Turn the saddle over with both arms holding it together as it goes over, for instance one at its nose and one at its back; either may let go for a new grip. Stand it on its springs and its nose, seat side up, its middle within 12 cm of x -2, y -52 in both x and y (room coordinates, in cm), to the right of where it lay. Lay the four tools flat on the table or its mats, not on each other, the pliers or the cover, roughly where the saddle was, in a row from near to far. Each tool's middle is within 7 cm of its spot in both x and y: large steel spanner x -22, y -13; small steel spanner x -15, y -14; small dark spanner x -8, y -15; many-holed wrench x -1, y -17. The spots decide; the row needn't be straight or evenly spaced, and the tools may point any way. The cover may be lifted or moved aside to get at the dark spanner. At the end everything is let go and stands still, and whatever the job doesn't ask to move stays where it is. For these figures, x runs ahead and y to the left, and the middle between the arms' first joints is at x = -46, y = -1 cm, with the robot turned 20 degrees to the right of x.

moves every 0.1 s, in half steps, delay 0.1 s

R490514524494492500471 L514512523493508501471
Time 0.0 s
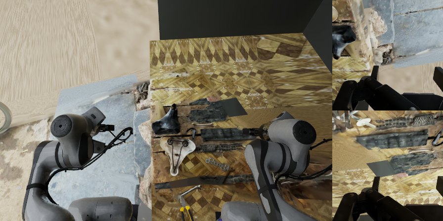C557 R605709355500589546400498506089e584661209 L425708363502589546400501502088e434661215

R478526547485484500471 L526526547485518500471
R470534568480478501474 L538534565480524502474
R465540585477472499484 L548536584476530501484
R466542594475468498494 L550538594474532500494
R467540592474468500500 L548536595474532500500
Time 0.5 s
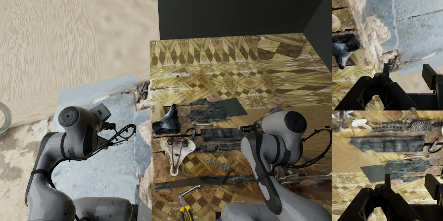C557 R600715363497593537400499495059e588653220 L430715369505593536401500514059e431653226

R466542594477468499500 L549538596475532503500
R464542593478466500500 L549538596477534504500
R463540586481468499500 L550536590480534502500
R459544585483466500500 L551540586481536503500
R457546584485464500500 L554542585483536504500
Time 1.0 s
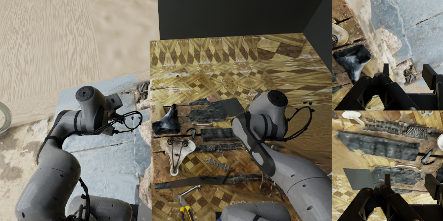C557 R593724377494597523403500476059e592641243 L439723383508597522406500534059e428641250

R459544578487466499500 L551540577486534503500
R456548575489464500500 L556542575488536504500
R453550574492462499500 L557546573490540503500
R456546564494464500500 L553542567492536503500
R453550561497462501500 L558546565495540502500
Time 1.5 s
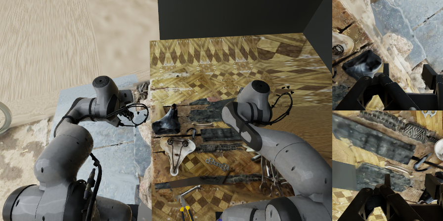C557 R585734388493599515410500456059e592637262 L448733393508599512416500555059e431637270

R451554558498460504500 L561550562496542500500
R456546549500464504500 L554542552498538499500
R452550543504462506500 L558548549502540496500
R447554539508458507500 L562552545504542495500
R456544529508466507500 L552540536504536495500
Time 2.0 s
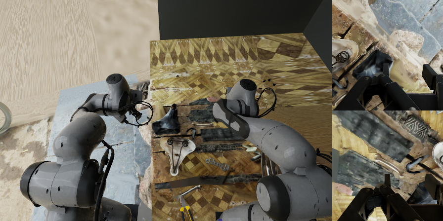C557 R576744395488598513423499436059e590637275 L458742401510599509432500574059e435637283

R454548522509464510500 L555546529506538491500
R449552518512460513500 L561550525507542488500
R461540512510468513500 L548538520506534490500
R458546502514468514500 L551544512507536488500
R454550496515464517500 L556548506509540484500
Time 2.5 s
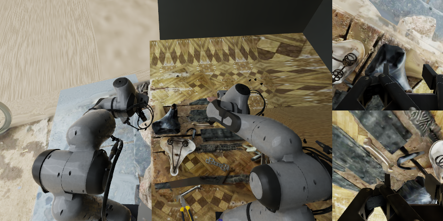C557 R568753398479597514438498421059e587638283 L467752404517598509451501587059e438638291

R448556485518460525500 L566554497512544477500
R446560478519458527500 L568562487513546473500
R449560473518460529500 L566564477512546470500
R452558470520460530500 L563562472510546470500
R453554466519462532500 L561558467509544467500
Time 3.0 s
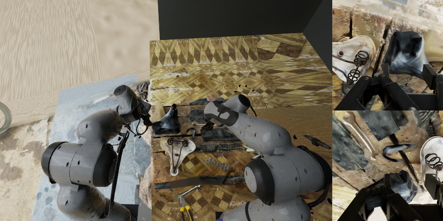C557 R557765395458590515460497408059e585639288 L479763401537593506478502597059e441640298

R453552461518464535500 L560554464510542465500
R452548454515464538500 L559550455507540462500
R452544452514464540500 L555548449503540460500
R458536455512468539500 L550542451501538460500
R465530460510472539500 L542534456500532463500
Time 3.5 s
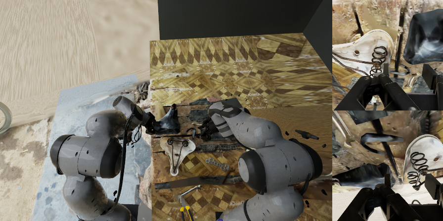C557 R548775386437577511481498402059e583641296 L490773393557582497503501600059e444643304

R471522466508478533500 L536526465498526467500
R480510479507486525500 L527514481499518476500
R484504487506488522500 L527508487499514480500
R483500489505490519500 L527504492499512482500
R484498491505490519500 L526502489499512482500
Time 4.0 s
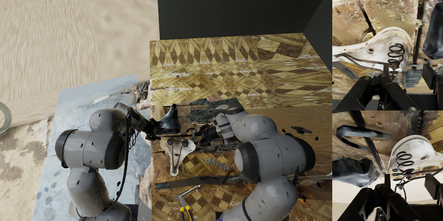C557 R544780380426567504493498400059e583644302 L493778386567573489516501599059e444646310

R485500494505492519500 L523504490498510484500
R486500497506494517500 L520504493498508484500
R488500497504494517500 L520504493497508486500
R488500497504494517500 L519502495497508486500
R490498498505496515500 L519502497499506487500
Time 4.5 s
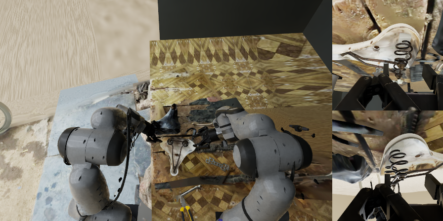C557 R541782377421562501498498400059e583646305 L496780383572568483522501598059e444647313

R492496503505498513500 L514498502500504489500
R495492507504498510500 L512496503499502491500
R496490509503500508500 L510494506499502493500
R496488509503500508500 L510492506
R496488509504500506500 L510492506
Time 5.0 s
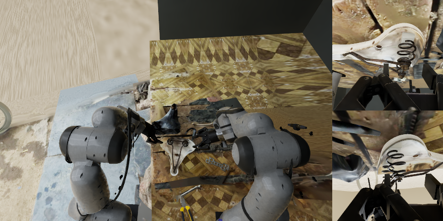C557 R541782376420559500499498400059e583646307 L496781382573566482524500597059e444648315

R499490508504500506500 L509492506
R500494504 L507494505
L505496504
L503498503
hold
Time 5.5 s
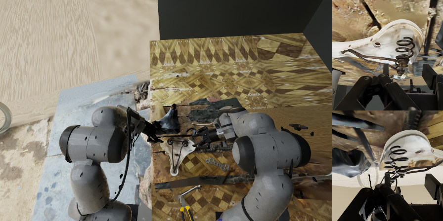C557 R541781377418557501499500400059e583647307 L498780383575564481524500597059e444649316

hold
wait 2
R474516505 L523518496
R449534507 L545534495
R436544508 L557546493
R433552505 L554554494
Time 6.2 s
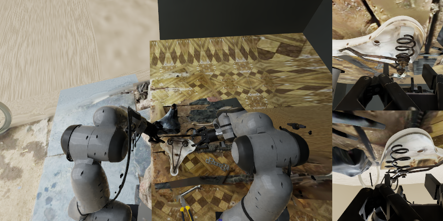C557 R536782378417555502498500400059e582648309 L502782382576562481524500597059e445650318

R442554504499500493500 L549554496502500505500
R459544505499502493500 L536544497503500508500
R472534506500502494500 L526534500503500508500
R485522505500500494500 L514522503504500506500
R496514505502500494500 L505514504504498506500
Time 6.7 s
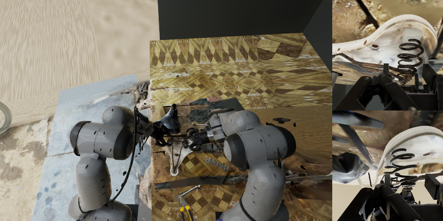C557 R527789378416555501499499400059e578651314 L510788381576562480525501597059e449653321

R500510504503500493460 L500510506504498506460
R501508503502502494460 L498510506504498506460
R499508502500502494460 L498508504502500505460
R500508500500502494460 L498508504502500505460
R498508499500500494464 L499508502502500505463
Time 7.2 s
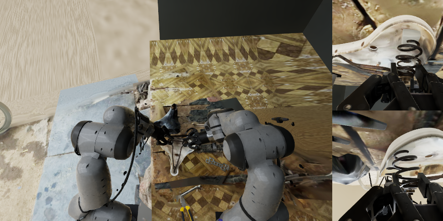C557 R528789379417556501498500400030e578652314 L510789382575563481524500597030e449654322

R498506495500500496469 L499506497500500504470
R498506495500500496471 L499506497500500504471
R498506495500500496471 L499506497500500504471
R498506495500500496471 L499506497500500504471
R498506495 L499506497
R498506495 L499506497
R498506495 L499506497
R498506495 L499506497
R500496496497500497490 L497496497497500503490
R502488494494500500490 L494488498495500502490
R502468494484500502490 L495466496485500500490
R502446494476500505490 L495446496475500498490
R502422494467500512490 L497422497463500496490
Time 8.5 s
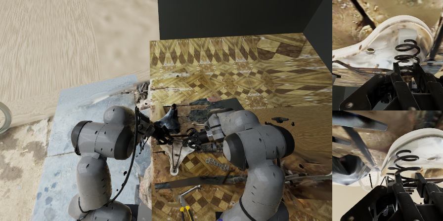C557 R528789379417556500498497400028e578651314 L510788381575563479524503597029e449654322

R506402496461502516490 L501402498455498493490
R506414496468502515490 L502416496464498492490
R505432493478500512490 L500436496476498495490
R502452490485500509490 L497456492484500496490
R501464487489498506490 L494466489488500497490
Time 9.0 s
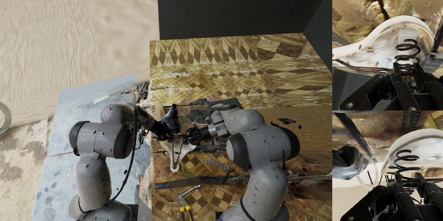C557 R528781380415552494497483401028e580650313 L511780382576558471524517596029e448653322

R499466487491498507490 L494468489490500498490
R500468489491498505490 L494468489490500498490
R501470492493498506490 L494470493494500498490
R502476494 L495478496
R502486496 L494488498
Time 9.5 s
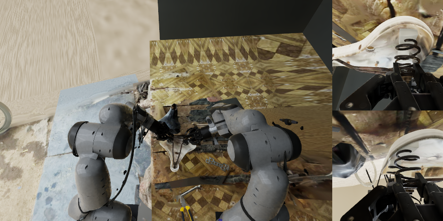C557 R528777379413549491498479402028e581650312 L510777381577556469523521595029e447653321

R502496496 L496498498
R502502494 L494504498
R502506494 L495508496
R502506494 L494508498
R502506496 L496508498
R503504497 L496506500
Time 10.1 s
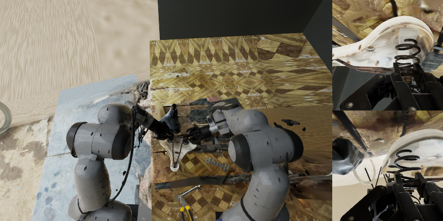C557 R528776378413548491498479402029e581649311 L510775381577555468524521595028e447652320

R503504499 L496506500
R503504499 L495506502
R502504501 L497506503
R504504502 L497506503
R504504502 L497504503
R506490502493500501490 L498492504492500499490
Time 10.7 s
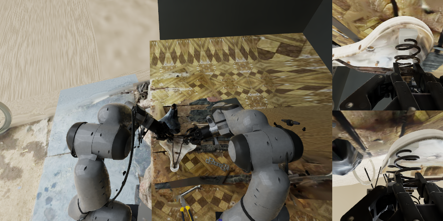C557 R528776378413548491499478402028e581649311 L510776381577555468524521595028e447652320

R507478503484502507490 L502478505481498499490
R513460505469504511490 L510460508467498497490
R520444510458506518490 L516444513452496496490
R528440520451508519490 L526438521444496494490
R535444525447510519490 L532442528440496493490
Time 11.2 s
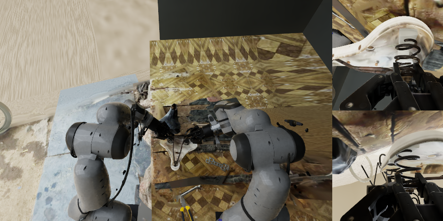C557 R529769377410540484500463407028e583650312 L512769379578548461523536590028e446653322

R541454527445512519490 L538450533438496494490
R544462529445512519490 L541454536437496496490
R548466530446512517490 L547456539437496496490
R552468532446512517490 L550456542436494498490
R557464536446512517490 L555454546436492498490
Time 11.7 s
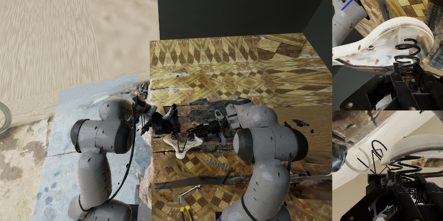C557 R536759379404522481500435424029e588652316 L519760382580532449522564574028e446659328

R560462538446512517490 L558452548436492498490
R563458541446514517490 L561450551438492498490
R563458541446514517490 L564448554437494500490
R565456542445516519490 L565446557436494502490
R566452544445516519490 L566444560436494502490
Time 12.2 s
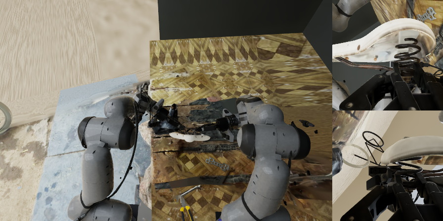C557 R547751383402508484502414448028e593655320 L530752386582515444518585549029e448666335

R567450547445518519490 L568444560438494503490
R568450550445518519490 L568444560438494505490
R570448550444518520490 L569444558438496503490
R572448551445518523490 L569444558437498500490
R572450551447516524490 L572446557437500496490
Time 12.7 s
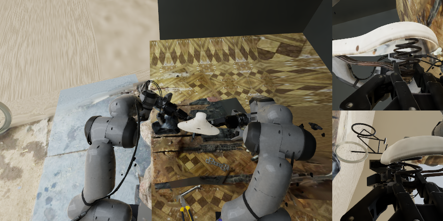C557 R559742388400494493507403478028e599657321 L543742393584501446511598518029e450673340

R574452552448516526490 L572448557436500493490
R571456553448516526490 L570450557435500489490
R571460553450516527490 L570450557436500487490
R568462551452514528490 L566452555438500483490
R566466549454514529490 L566452555437500481490
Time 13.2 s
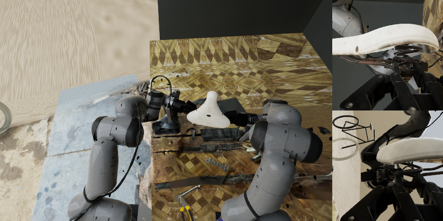C557 R573733394402481506520402507027e605659321 L556735399585481451512598484029e453681344

R565472548456512529490 L563452556437498479490
R563476547456512529490 L563452558438496477490
R563478547457512532490 L563458558438494477490
R560480548457512532490 L563462558440492478490
R558484548457514532490 L561468557439490479490
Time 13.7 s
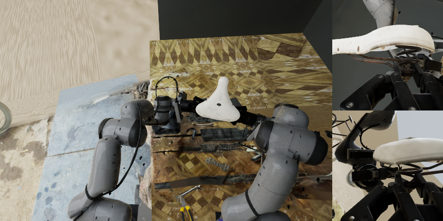C557 R585728400407470520535411530027e610660321 L567729405584459465521585452027e456689347

R556486547457514532490 L560474555441488480490
R554492543457516532490 L558478554440486482490
R551500540456516534490 L554482552440484482490
R547510539457518532490 L552492552439480486490
R543522537455518531490 L550498553439476490490
